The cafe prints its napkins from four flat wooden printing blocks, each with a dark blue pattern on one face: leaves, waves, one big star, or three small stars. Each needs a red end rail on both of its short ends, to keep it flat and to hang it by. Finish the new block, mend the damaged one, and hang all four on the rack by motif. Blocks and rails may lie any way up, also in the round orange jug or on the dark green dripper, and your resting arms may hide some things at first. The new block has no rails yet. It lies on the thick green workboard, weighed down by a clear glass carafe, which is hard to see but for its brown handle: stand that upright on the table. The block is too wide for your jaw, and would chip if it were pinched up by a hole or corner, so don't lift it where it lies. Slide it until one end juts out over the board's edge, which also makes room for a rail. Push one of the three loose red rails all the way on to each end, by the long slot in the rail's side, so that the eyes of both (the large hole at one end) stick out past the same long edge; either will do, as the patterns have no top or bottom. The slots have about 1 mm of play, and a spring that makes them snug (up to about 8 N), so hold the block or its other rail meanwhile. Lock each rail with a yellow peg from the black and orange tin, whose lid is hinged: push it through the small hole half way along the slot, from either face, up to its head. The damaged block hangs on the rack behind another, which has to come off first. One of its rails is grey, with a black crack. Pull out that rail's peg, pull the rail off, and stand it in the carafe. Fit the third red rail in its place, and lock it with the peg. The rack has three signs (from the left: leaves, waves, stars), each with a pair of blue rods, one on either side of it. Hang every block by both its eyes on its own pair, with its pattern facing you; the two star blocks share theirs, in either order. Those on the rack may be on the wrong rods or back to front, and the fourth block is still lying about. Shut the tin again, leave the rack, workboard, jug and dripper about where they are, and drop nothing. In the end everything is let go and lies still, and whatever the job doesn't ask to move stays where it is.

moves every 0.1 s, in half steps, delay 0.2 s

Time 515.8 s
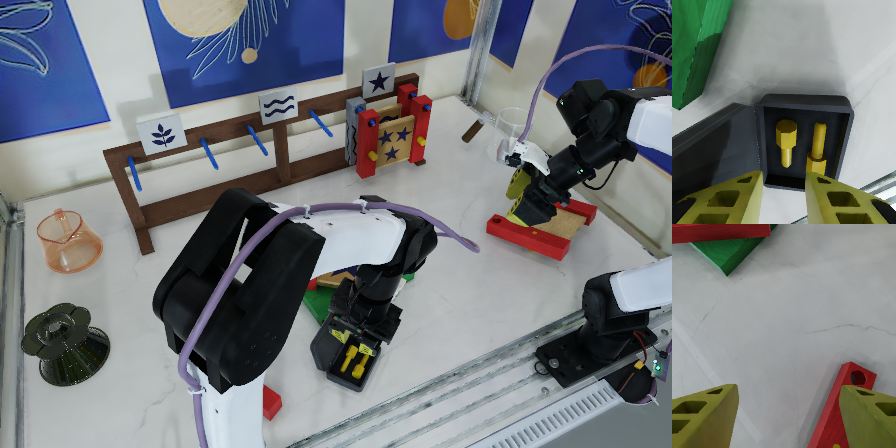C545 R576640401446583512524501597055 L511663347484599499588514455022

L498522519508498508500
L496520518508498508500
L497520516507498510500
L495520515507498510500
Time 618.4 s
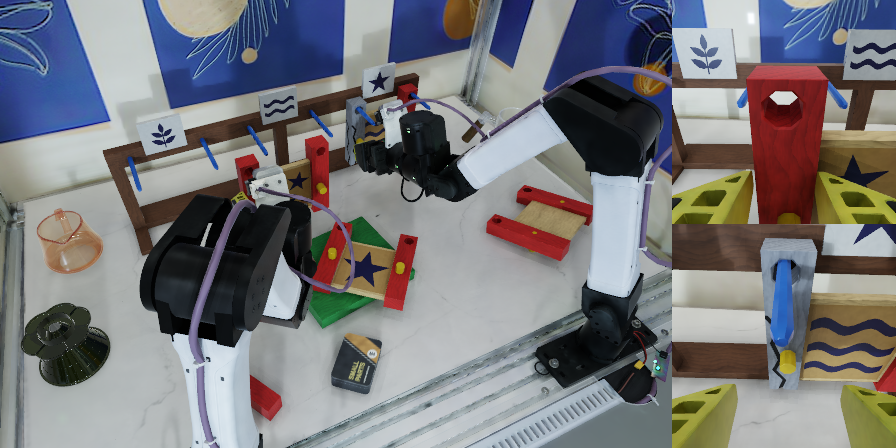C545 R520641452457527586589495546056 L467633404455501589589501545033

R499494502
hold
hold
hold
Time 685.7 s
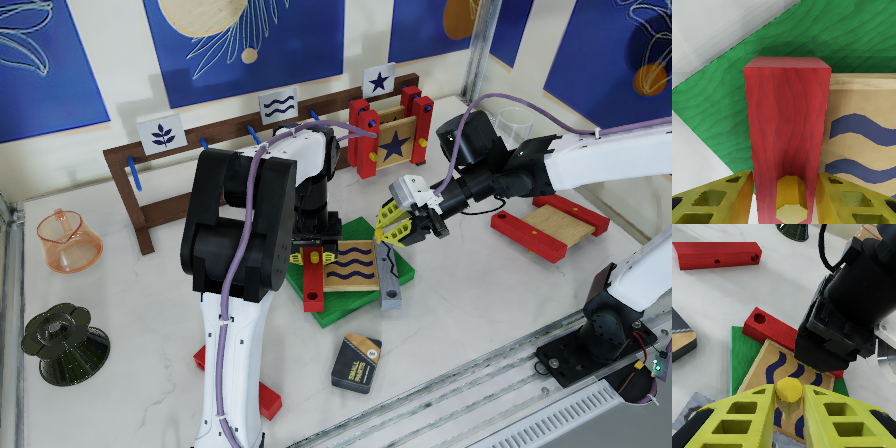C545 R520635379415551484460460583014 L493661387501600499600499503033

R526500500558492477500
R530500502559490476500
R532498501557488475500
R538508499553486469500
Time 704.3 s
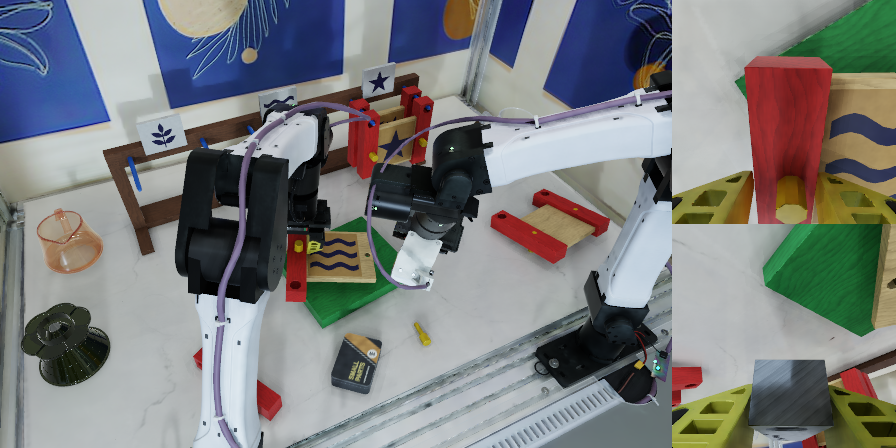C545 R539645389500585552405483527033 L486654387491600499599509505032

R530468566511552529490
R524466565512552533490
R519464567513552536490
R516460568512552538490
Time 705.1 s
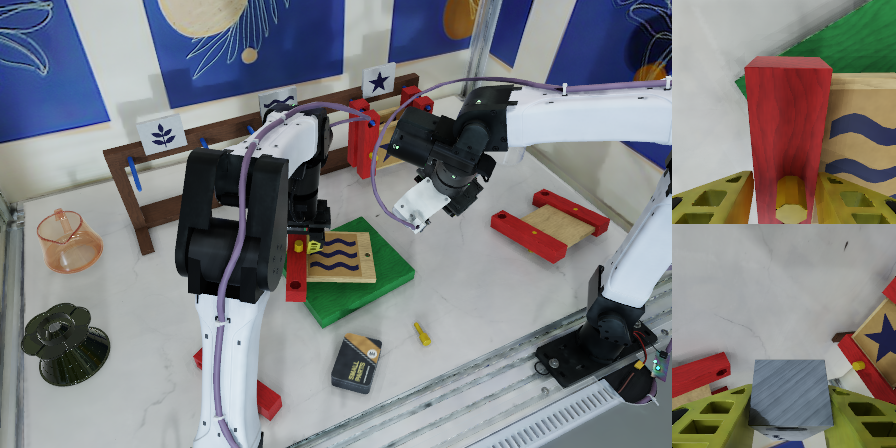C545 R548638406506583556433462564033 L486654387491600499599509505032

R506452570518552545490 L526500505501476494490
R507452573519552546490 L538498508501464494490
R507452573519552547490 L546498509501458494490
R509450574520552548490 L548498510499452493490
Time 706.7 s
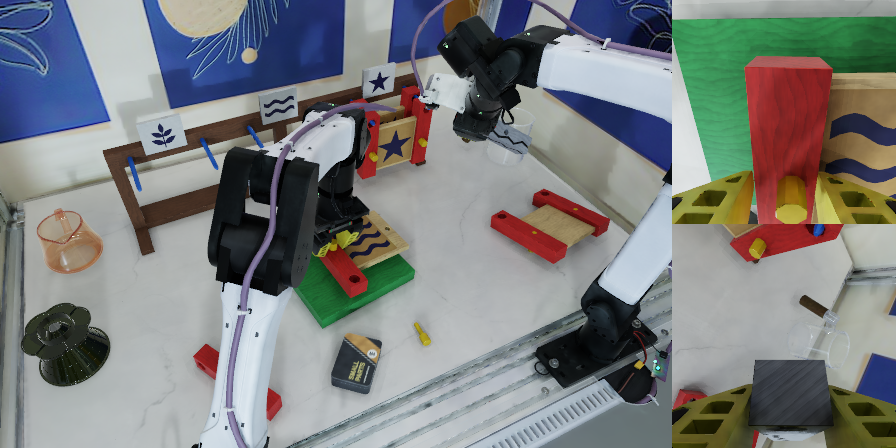C545 R564620440511572568534433566033 L501656390497600497585505553033

R523460582525546548490 L508520506502494496490
R524460585527546547490 L508516508
R524462585527546547490 L507516505
R527464584527544547490 L507512505
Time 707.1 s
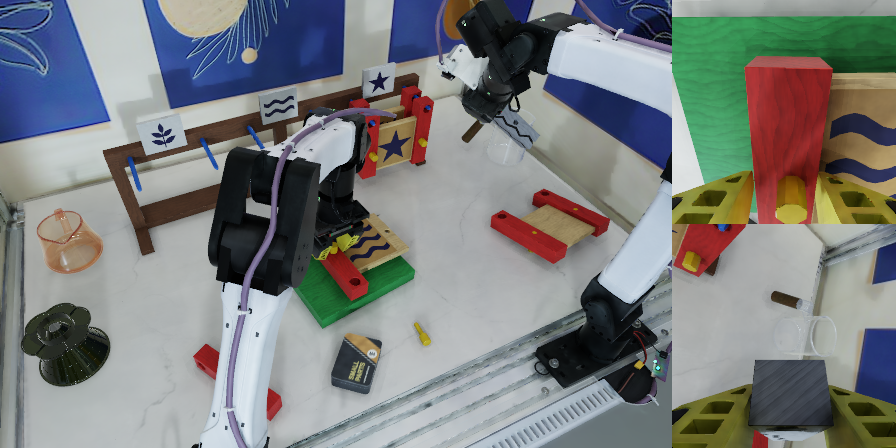C545 R571614448515568571558435550033 L501658390497600497584504553033

R529462583529544548490 L507512505
R533462584531544549490 L505510504
R535462585531542549490 L504510502
R534464587533542549490 L502508501
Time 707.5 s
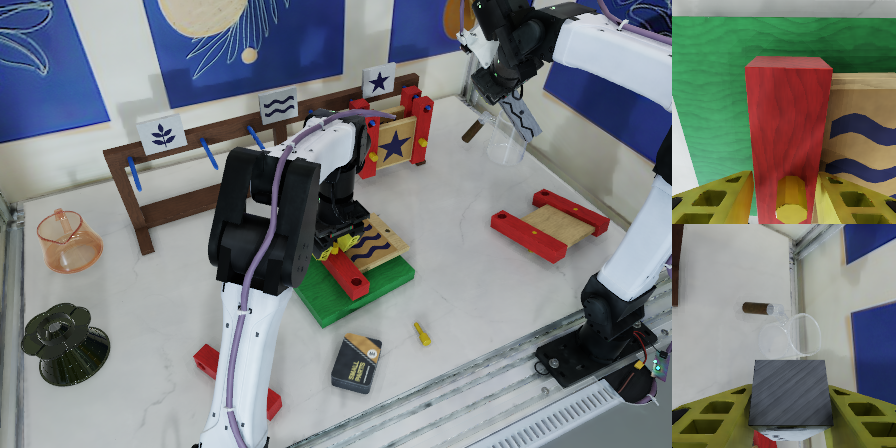C545 R578610456520565574576442530033 L502659390498600498584503555033

R536464588533540549490 L500504500
R536468588535540550490
R538468589537538551490
R541474590537538551490
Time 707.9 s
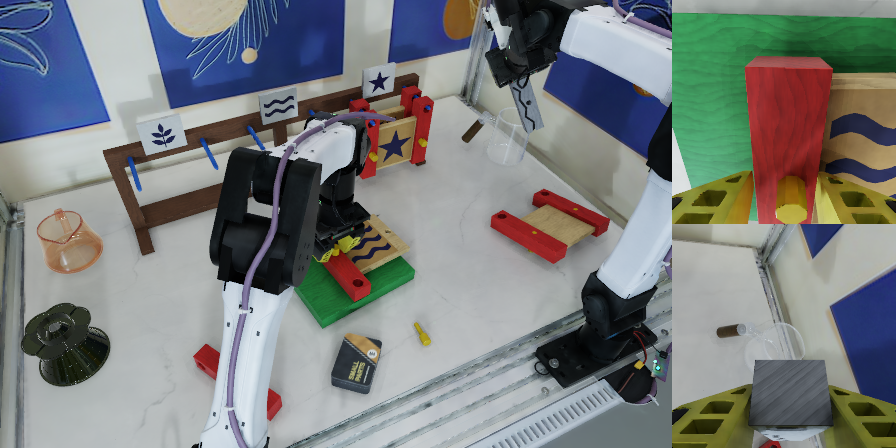C545 R587606465526561575588454507033 L502660391498600497583503556033

R541474590537536549490
R525478577533526540490
R521482572531522538490
R518484569530518535490
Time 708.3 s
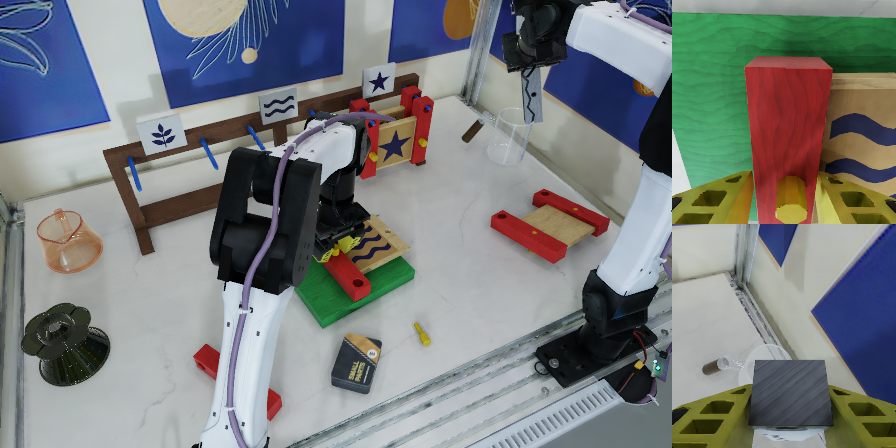C545 R596604473531558576594469485033 L502660391498600497583503556033

R522486571530518535490
R520486568530518531490
R515488561527514527490
R508490556524510524490
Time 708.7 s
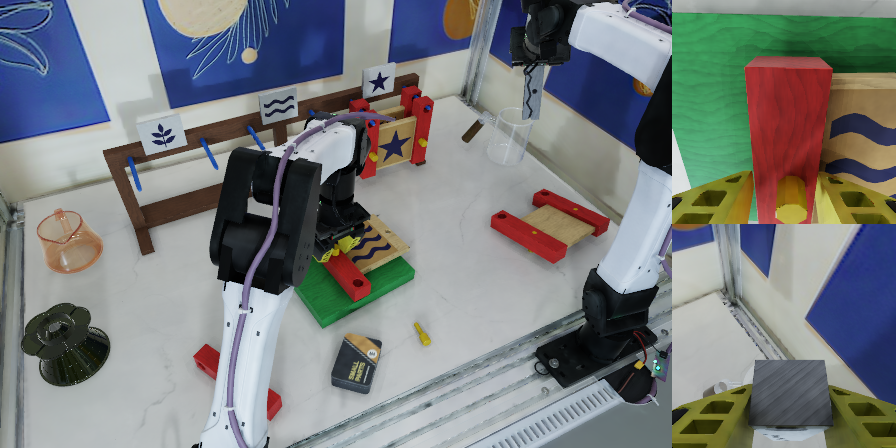C545 R600605477532556576595480474033 L502660391498600497583503556033

R507496553523508521490
R506500551522506520490
R507506549520506520490
R508514547518506519490
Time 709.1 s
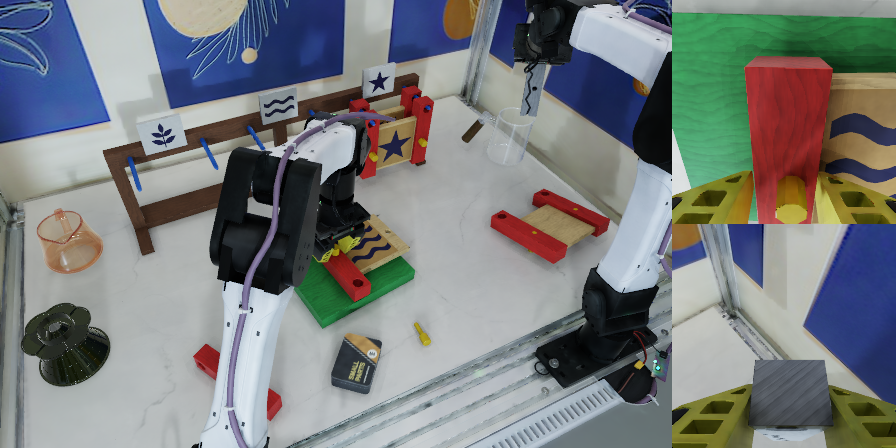C545 R602604480533554578594487469033 L502660391498600497583503556033

R507520544515506515490
R504518541513504515490
R501512538512502512490
R500508535512502512490
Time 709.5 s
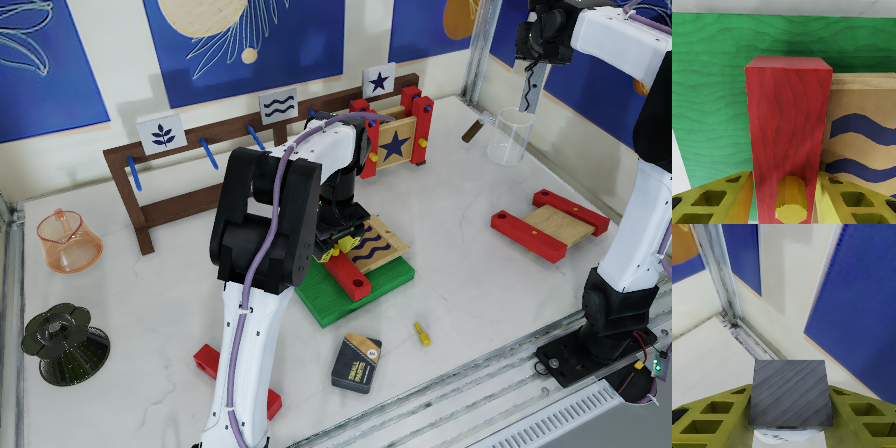C545 R604605482533552579594491466033 L502660391498600497583503556033

R500508535512502512490
R500510535512502512490
R500508530509502508490
R497502521508500508490
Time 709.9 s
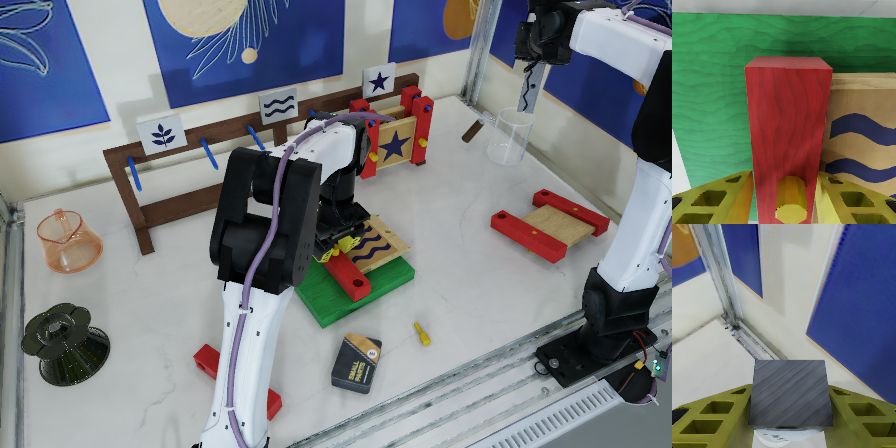C545 R604605483533552579594493466033 L502660391498600497583503556033

R496490514508500506490
R499486508507500503490
R500488504
R502492501
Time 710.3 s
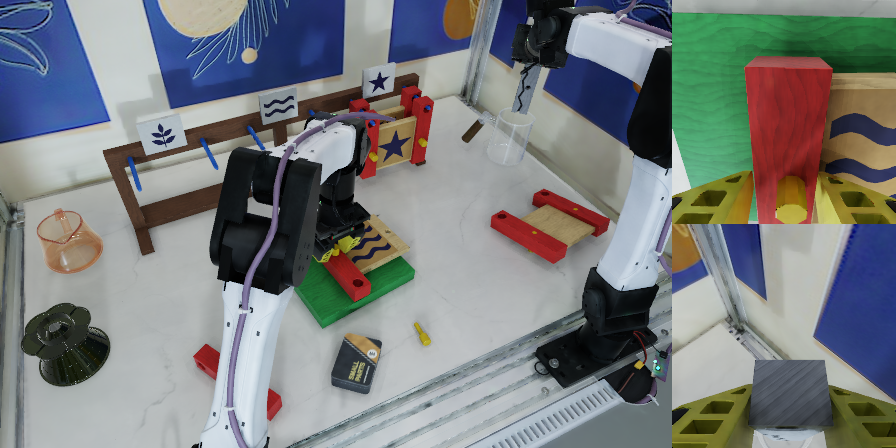C545 R604607486531551580594497465033 L502660391498600497583503556033

R501496498
R501496498
R501496498
R501496498
R501496498
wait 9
R502504501496500500490 L501500498499500502524
R502512501490500502490 L501500498499500502524
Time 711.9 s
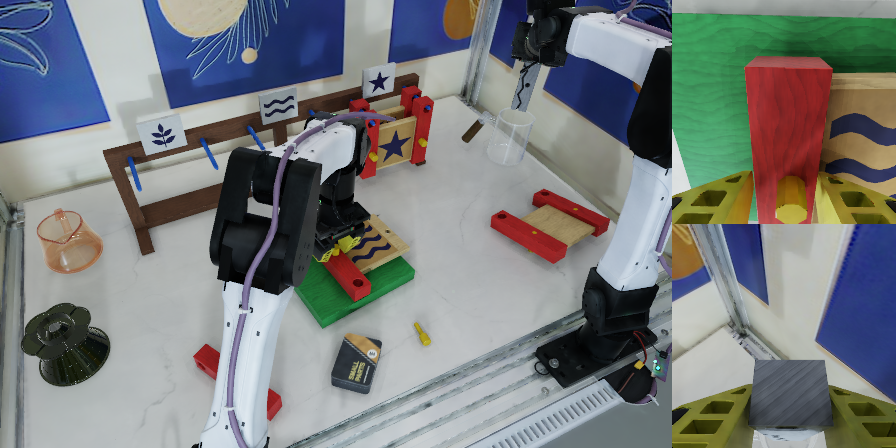C545 R604607487531550581594498465033 L502660391498600497583503556033

R502528501488500503490 L501500498497500501516
R502548501485500504490 L499506493
R499568502485500504490 L499506493
R497574501488500503490 L499508493
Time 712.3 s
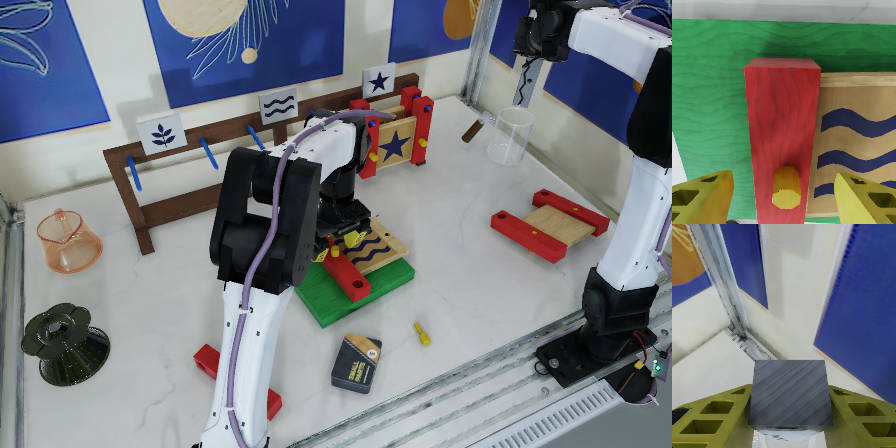C545 R604605487531550581594498465033 L503659391499600498583502556055

R496582500490500502490 L501508494
R495588502492500503490 L500508496
R495586507 L501492498
R493584510 L501472498
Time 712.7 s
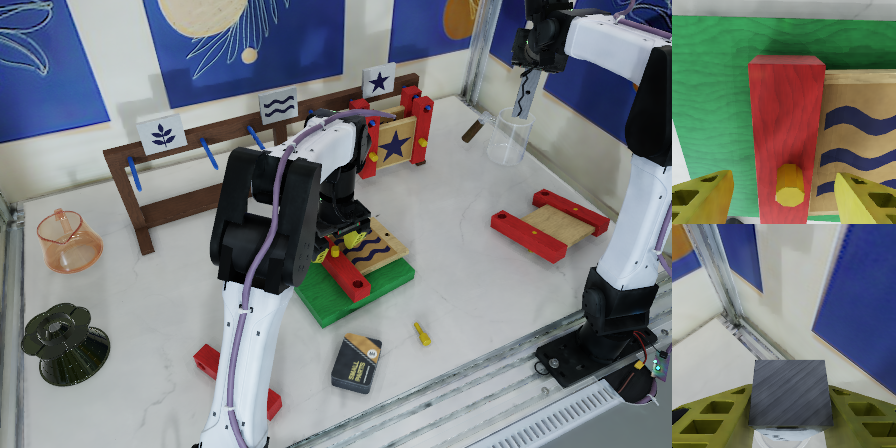C545 R605612486532554578593496464033 L502659391498600497583503556055

R493588510 L502456501
R493590510 L503448499
R495582511 L497452486
R493576510 L493456475498498504500
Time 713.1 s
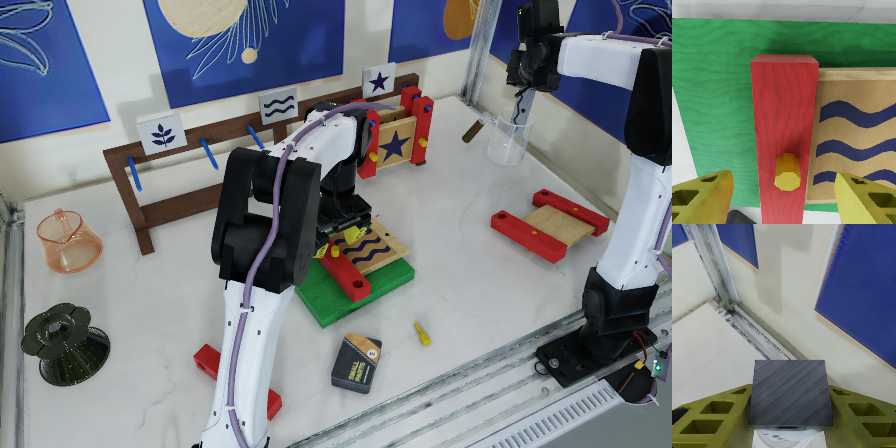C545 R605623486532556577593496464033 L503655392498600497583503556055

R493560510505498504490 L486454452499494506500
R494546508505498504490 L480442437502488510500
R495536507 L472432424506486511500
R496534505 L465428421512482512500
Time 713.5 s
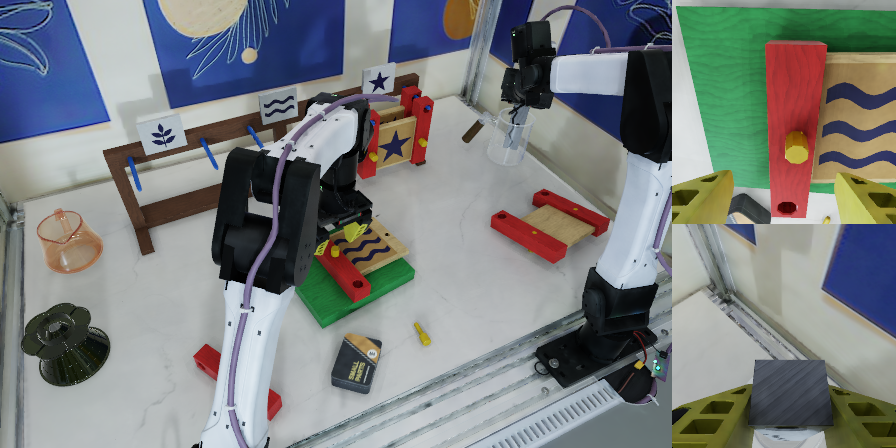C545 R605631486532555577593496464033 L502653388497600494583506556055

R497540503 L459438419514480513500
R496544500 L455448417515480515500
R496544500 L465460445514484513500
R496544498 L467466446517484512500
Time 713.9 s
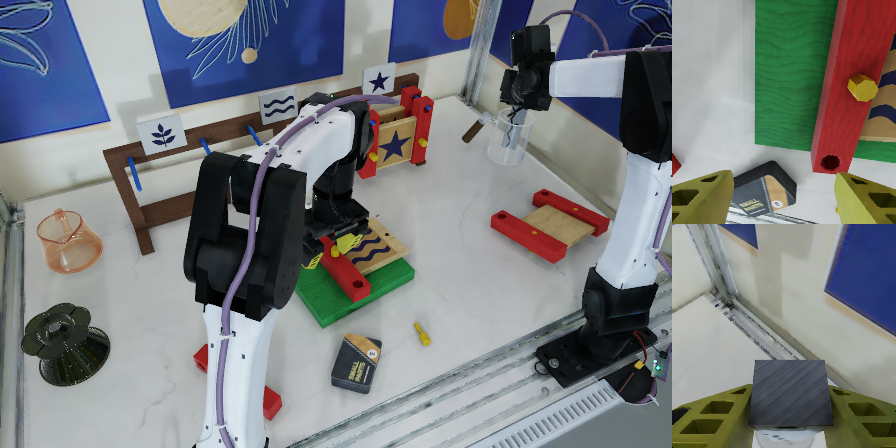C545 R604632487532553578593497464033 L499646374493600493579509561055

R496544498 L463472440519482512500
R496546498 L458474422519480512500
R496544498 L467470451523484508500
R496540498 L466476457525484507500
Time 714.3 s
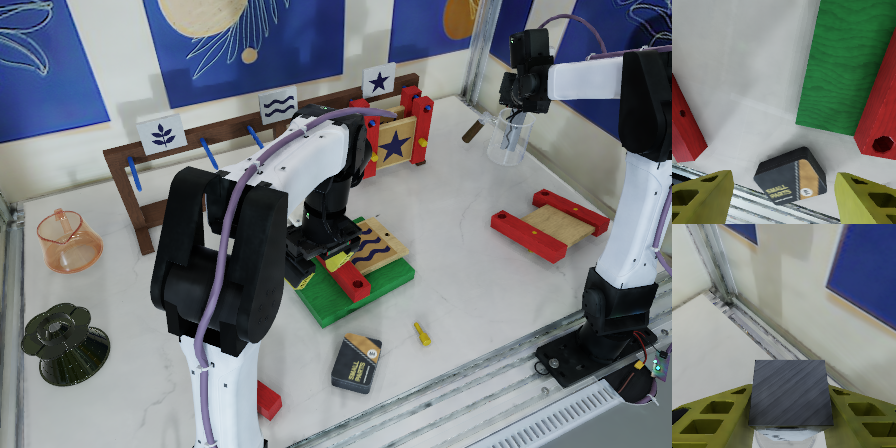C545 R604633487532553578593497464033 L495643362488599493574513566055

R496536498 L463488451525484507500
R496534498 L459494434525482509500
R496536498 L467488455524484506500
R496536498 L468494458525484507500
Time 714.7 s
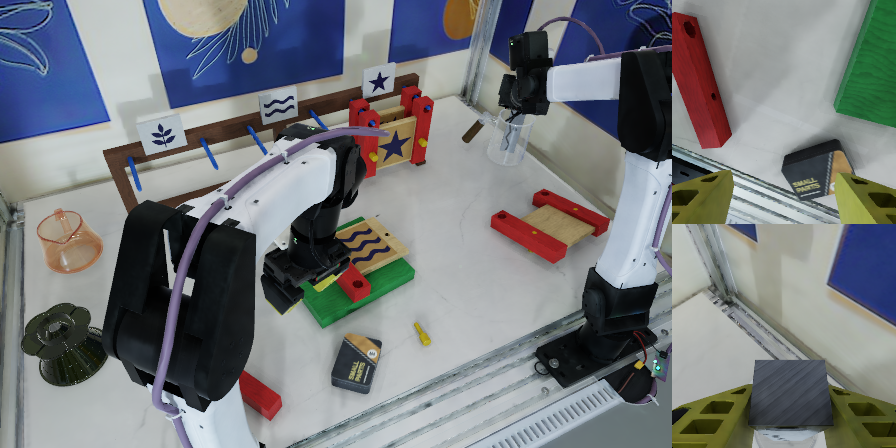C545 R604634487532553578593497464033 L490642351486599496569512571055

R497532497 L464506453525484507500
R499518497 L459512438524484506500
L466504457524484504500
R501496503 L471504472524486504500
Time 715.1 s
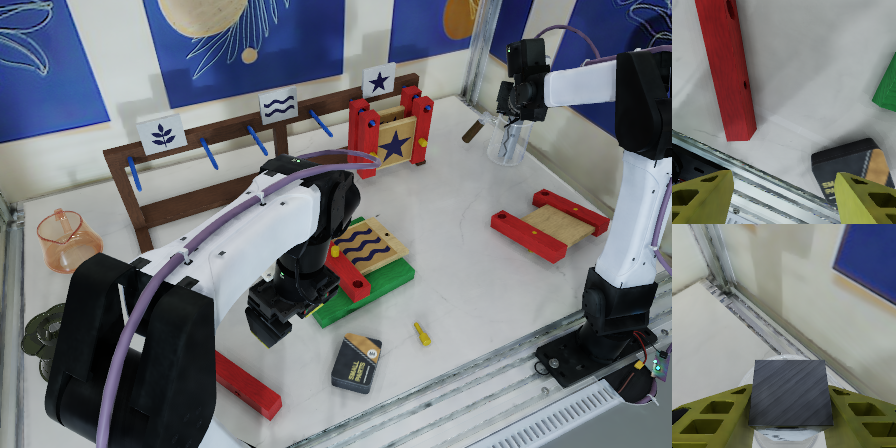C545 R604639486531555577594497465033 L486643340484599500565510575055

L475512478522488505500
L475514478520488504500
L477510483520490504500
L480506491520490504500
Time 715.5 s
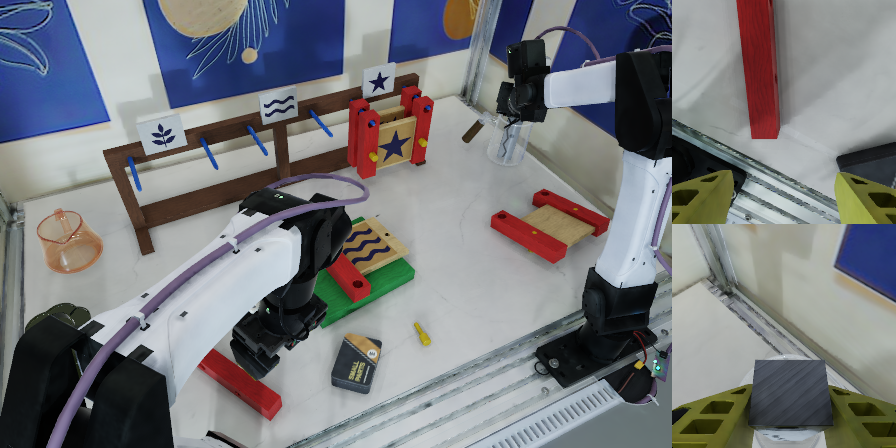C545 R604639487530555578594498465033 L482645332483598504561508579055

L482506496518492504500
L483504499516492503500
L483504499516494503500
L484504497516494503500
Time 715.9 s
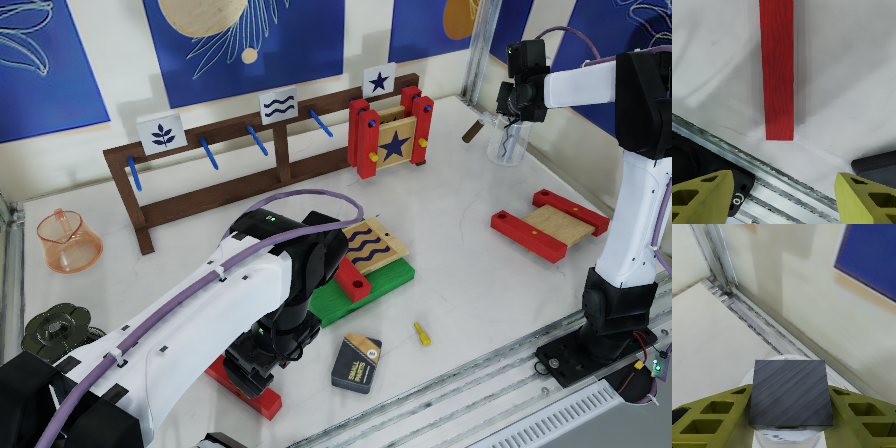C545 R604639487530555578594498465033 L481647328482598506559506580055

L482506496518494504500
L485502500516494503500
L487500505516496503500
L489498510514496502500
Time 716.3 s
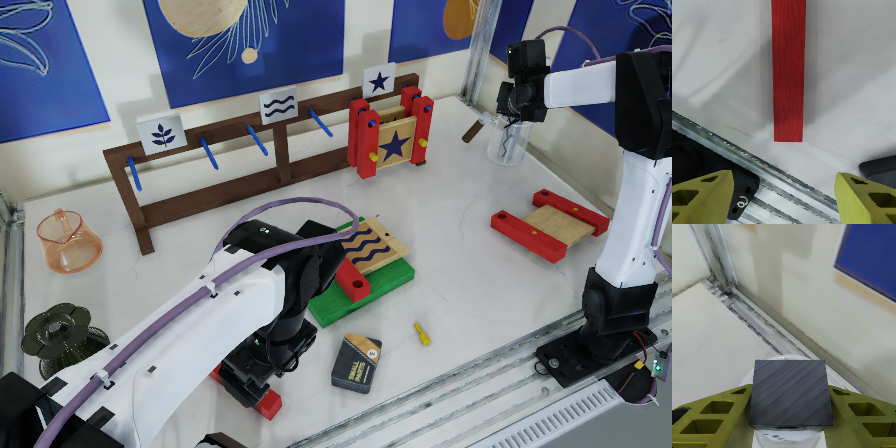C545 R604639487530555578594498465033 L479648326482598507558505581055

L489500510514496504500
L491500511514496504500
L489500510514496504500
L492498509512498503500
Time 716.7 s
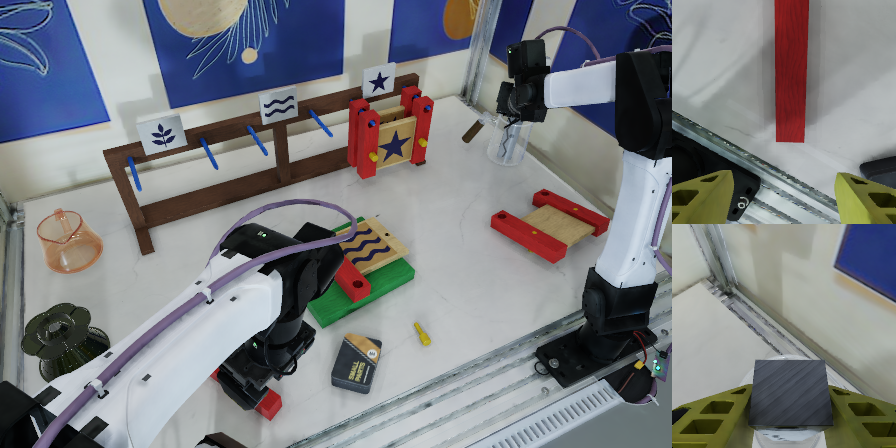C545 R604639487530555578594498465033 L479648326482598508557504582055

L496498509508498501500
L498500505
hold
hold
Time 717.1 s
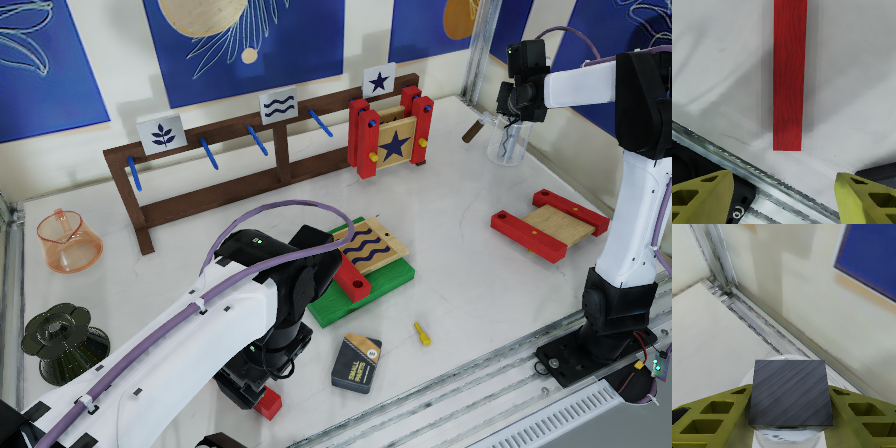C545 R604639487530555578594498465033 L478648327480597513556501583055

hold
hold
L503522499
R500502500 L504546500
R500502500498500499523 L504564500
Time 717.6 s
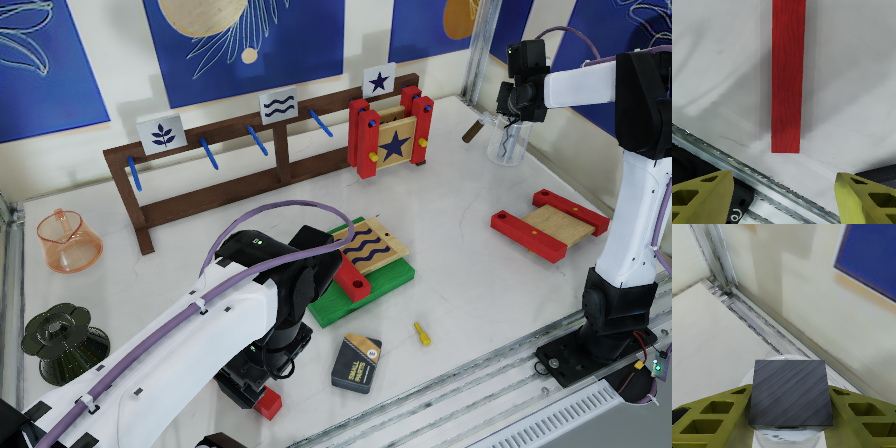C545 R604639487530555578594498465033 L478648327480597513556500583055

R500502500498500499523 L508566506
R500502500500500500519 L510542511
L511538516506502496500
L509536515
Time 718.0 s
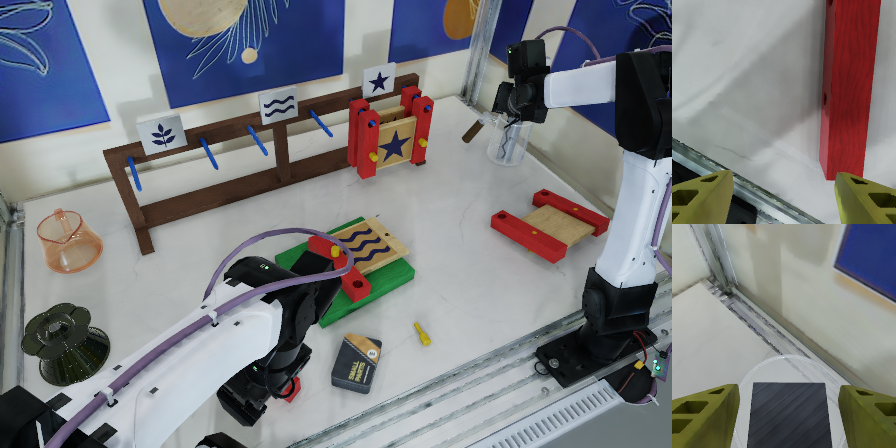C545 R604639487530555578594498465054 L477658325479597511556503583055

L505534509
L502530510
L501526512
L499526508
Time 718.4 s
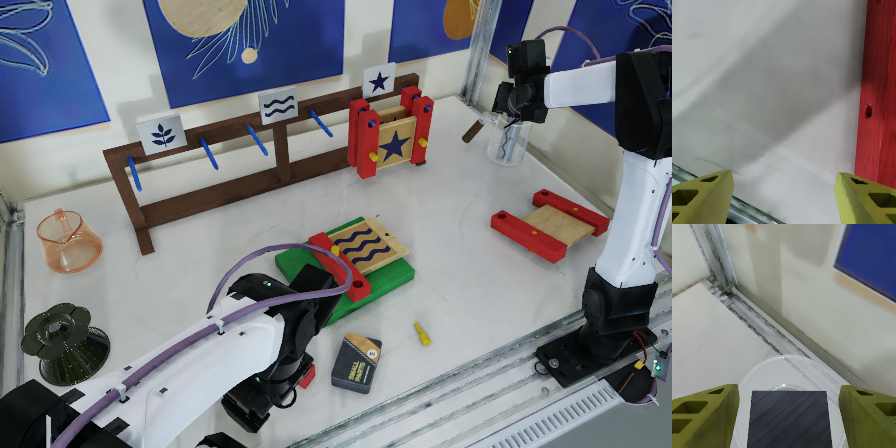C545 R604639487530555578594498465054 L478663326480597514556500583055

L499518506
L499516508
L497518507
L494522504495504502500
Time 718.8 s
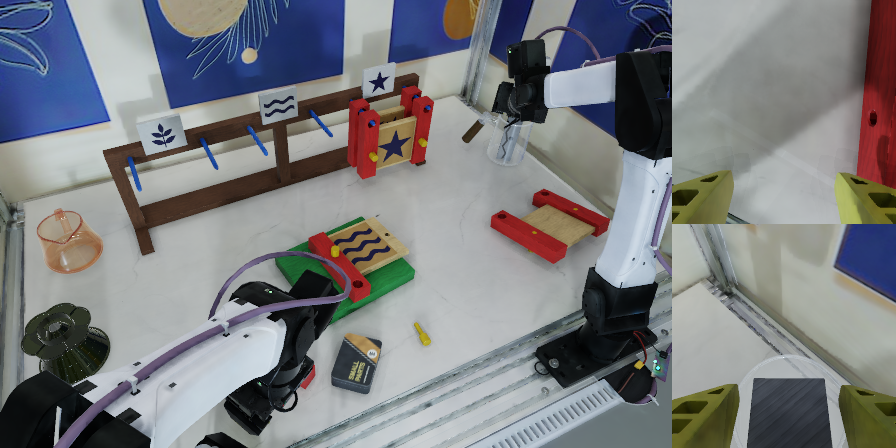C545 R604639487530555578594498465054 L478667327481597515555498583055

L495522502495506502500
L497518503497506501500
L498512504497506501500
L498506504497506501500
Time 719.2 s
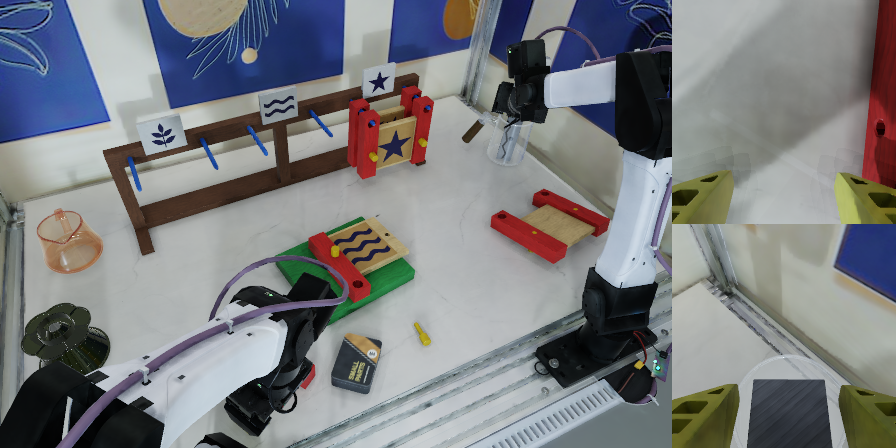C545 R604639487530555578594498465054 L477669328480597514555499583055

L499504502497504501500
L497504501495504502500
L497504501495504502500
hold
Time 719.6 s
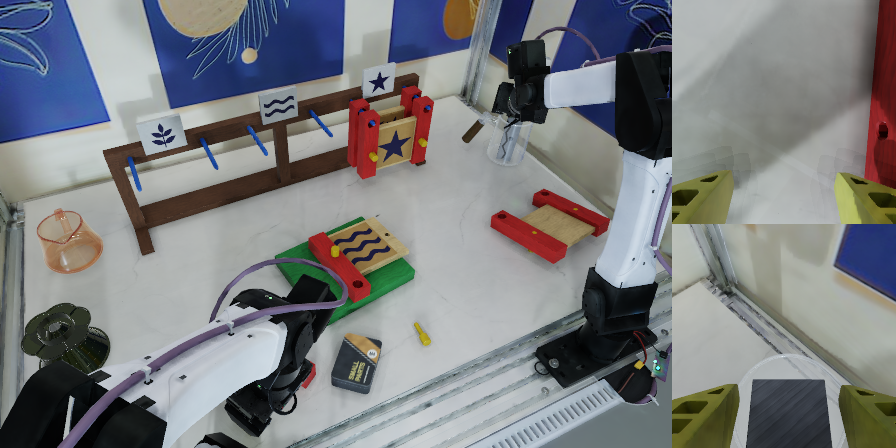C545 R604639487530555578594498465054 L477670328481597515556498583055

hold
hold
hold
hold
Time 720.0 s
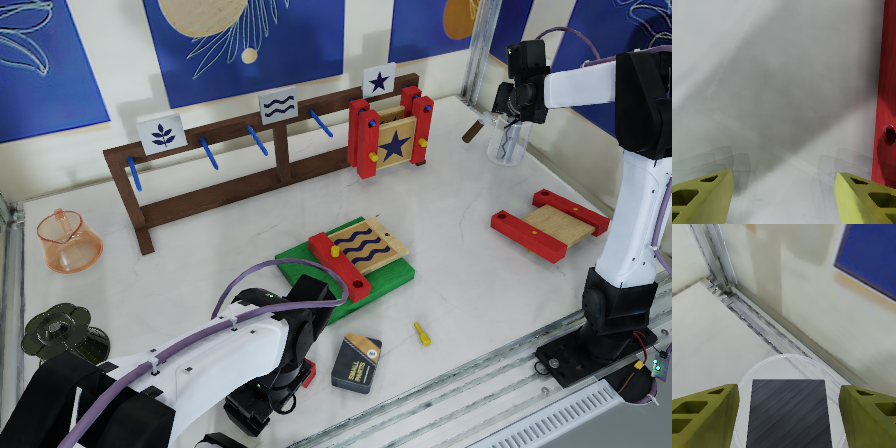C545 R604639487530555578594498465054 L477671328480597513557501582055

R497488492 L501476498
R494476484 L501454498
R491464476 L504434502
R489452469 L504424502
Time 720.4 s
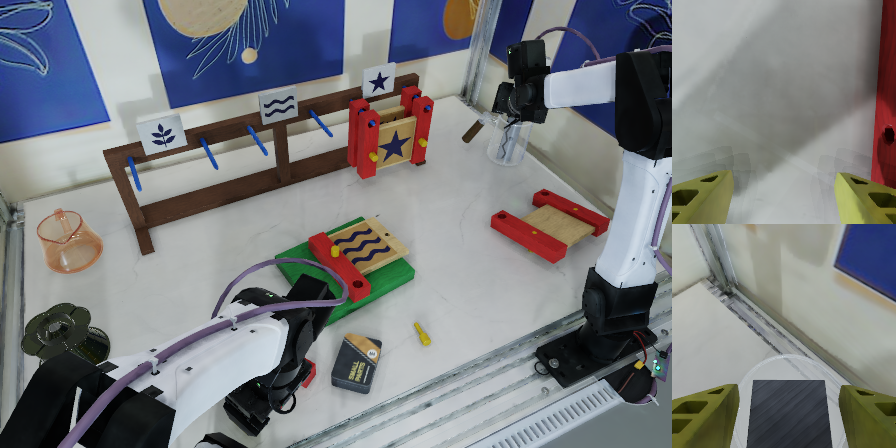C545 R604639487530555578594498465054 L477670328480597513557501582055

R491438461 L519440506496498500500
R487426459 L535454511495496502500
R484424456 L551476518493492501500
R484430456 L559490526493486501500
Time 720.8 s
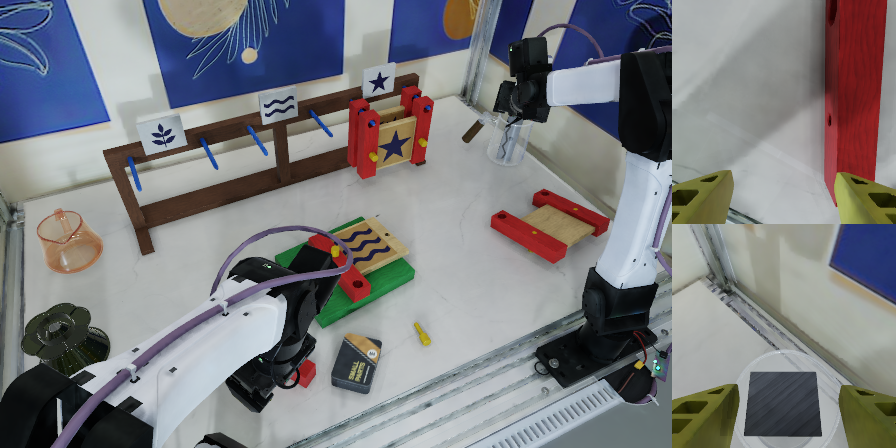C545 R604636485530556577594498465054 L480659333482597517558496582055

R485428450 L550508524496484500500
R485422445 L542516525500484500500
R484416441 L527526518503486497500
R486416442501504498500 L518528519506490496500
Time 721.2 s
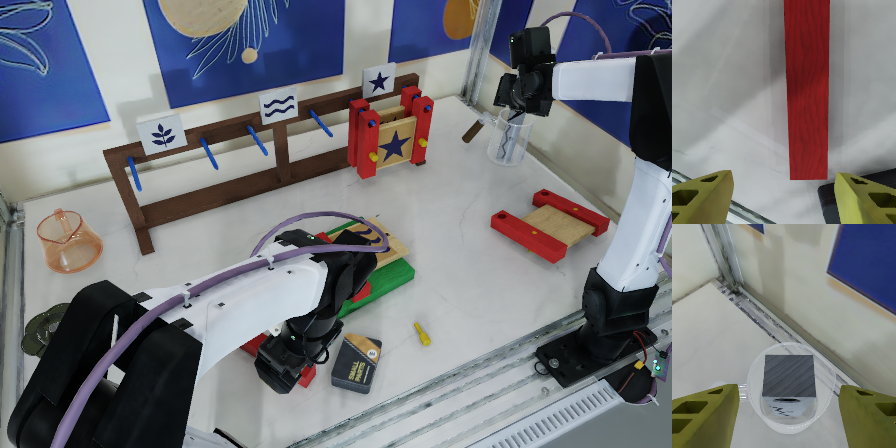C545 R601630480529556578594498466054 L488659337479597512557502582055

R492426448 L511522516506492496500
R496440463501506498500 L503530508503494499500
R500450474503506499500 L497534501500494500500
R502456481505504498500 L495534498
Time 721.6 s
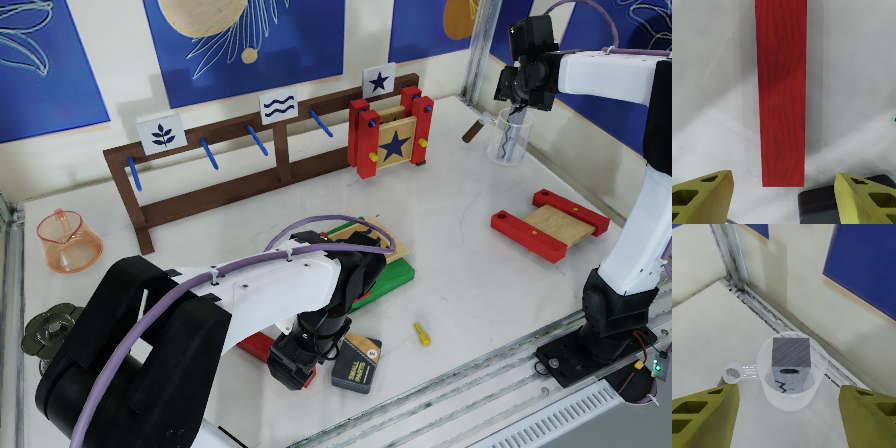C545 R599624474529557577594498466054 L491662340480597513555500584055

R501454483505504498500 L495524498
R500454485507504499500 L495520498
R500454485507504499500 L495520498
R500456489507502499500 L493524497
